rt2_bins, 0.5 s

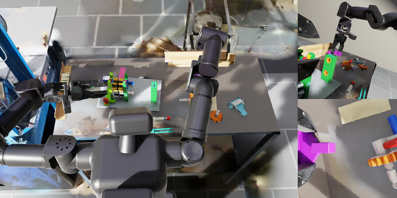R 557 -383 74, 10 -2 -99, 31 95 1, 63. L 371 131 246, 22 -95 -21, -30 14 -94, 43. Camera -323 -65 1276, 52 -1 -85, -2 -100 0

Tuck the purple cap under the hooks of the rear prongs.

0 114 157 144 132 126 129 137 125 119 137 130 134 120 147
